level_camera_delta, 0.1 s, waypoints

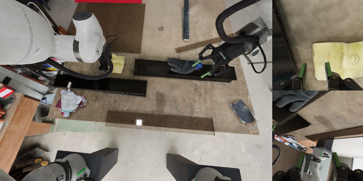R 265 477 276, -68 68 -27, 61 31 -73, 57. L -191 624 391, 2 100 -1, 24 0 97, 41. Camera 675, -4 93 36, 100 4 0

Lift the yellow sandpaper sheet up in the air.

R470491514493511506499 L509511508501494502499
